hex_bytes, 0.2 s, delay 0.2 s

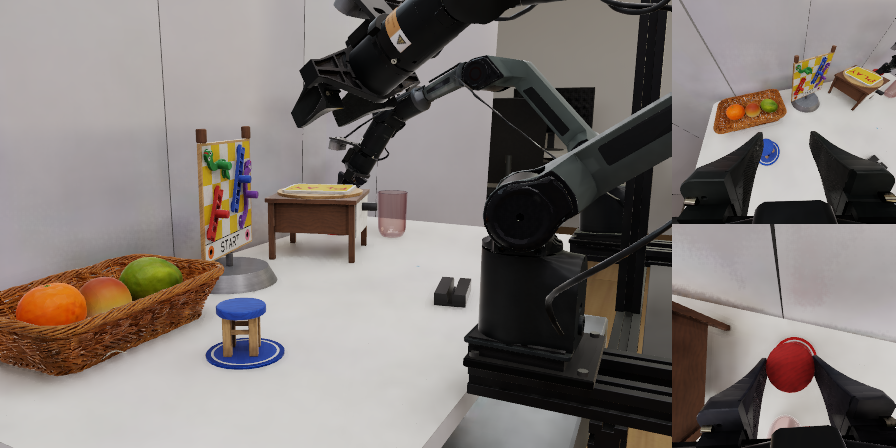R 11 198 1433, -50 86 9, 23 3 97, 58. L -14 2 701, -62 53 57, 68 0 73, 59. Camera 282, 0 18 98, 100 0 0

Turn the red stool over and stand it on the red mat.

7DC8078418037FA7FD7B47FB7FA8107FF7C97F068D
